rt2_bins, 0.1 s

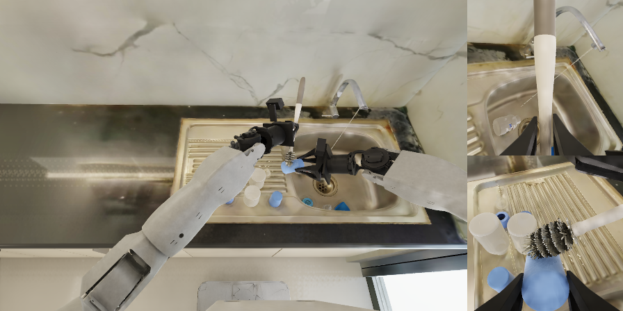R 498 -155 156, 26 80 -54, 95 -31 0, 38. L 599 -136 220, 58 -72 -38, -47 -68 57, 14. Base. Head 0 60. Camera 159 59 812, 49 0 -87, 0 -100 0

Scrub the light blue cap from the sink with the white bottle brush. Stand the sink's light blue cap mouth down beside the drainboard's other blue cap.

0 128 128 128 128 128 128 255 125 135 119 130 129 128 255 128 128 128 128 128
